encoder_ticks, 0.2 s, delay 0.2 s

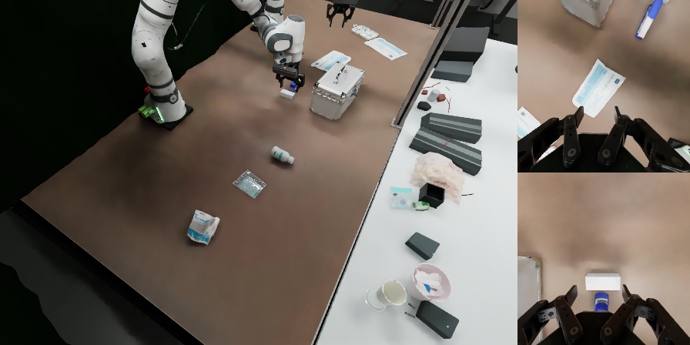R joints 46 32 0 -114 -1 147 135, 423 -82 43, 1 1 -100, -100 -3 -1, 87. L joints 2 0 -25 -129 1 130 45, 484 334 220, 0 0 -100, -93 -37 0, 62. Camera 860 -1137 868, -29 50 -81, 86 51 1
2569,2411,2052,752,2032,3721,3588,87,2068,2049,1762,575,2061,3524,2559,62

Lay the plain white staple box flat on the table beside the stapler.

2568,2306,2054,747,2035,3609,3585,86,2068,2049,1762,575,2061,3524,2559,62
